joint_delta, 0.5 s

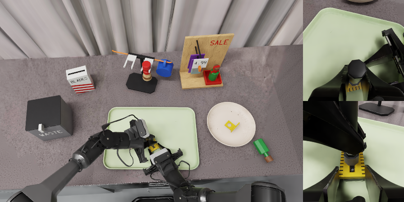R joints 77 89 -29 68 -47 -34, 230 -12 19, 80 42 -43, 46 -89 -1, 37. L joints -32 85 -54 -52 36 77, 253 0 59, 19 -69 -70, -96 -26 0, 16. Camera 17 -8 848, 46 0 -89, -3 -100 -2

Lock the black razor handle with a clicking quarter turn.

R499501502494506500490 L500501500500500500515
